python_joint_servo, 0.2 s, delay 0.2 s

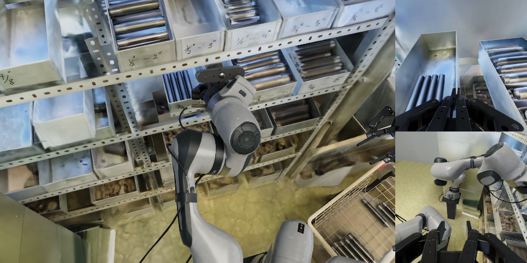R joints 55 -66 -47 -83 12 47 -69, 159 -476 506, -8 81 -58, 99 15 8, 45. L joints 61 -64 -72 -92 -43 129 -19, 528 -203 389, 85 -2 -53, -6 -100 -6, 4. Camera -39 -18 1182, 46 -12 -88, -26 -97 0
right.servo_j([0.957, -1.157, -0.820, -1.443, 0.203, 0.821, -1.197])
right.gripper.move(0.045)
left.servo_j([1.061, -1.124, -1.258, -1.598, -0.756, 2.256, -0.340])
left.gripper.move(0.004)

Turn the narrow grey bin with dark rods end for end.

left.servo_j([1.138, -1.111, -1.295, -1.511, -0.734, 2.167, -0.377])
left.gripper.move(0.000)
